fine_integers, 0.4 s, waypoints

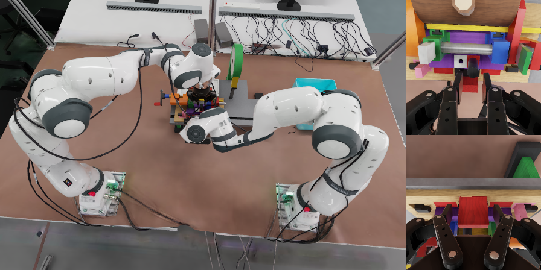R 352 26 169, 62 2 -78, -4 100 0, 64. L 400 17 244, 2 -1 -100, 7 -100 1, 29. Camera -163 -22 1113, 41 2 -91, 7 -100 1
35232,2628,16917,-441,24716,161,6409,39986,1651,24363,31337,1038,279,2866

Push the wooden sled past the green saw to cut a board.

35210,2636,16918,-441,24710,163,6416,43913,4929,27993,30351,5131,114,19
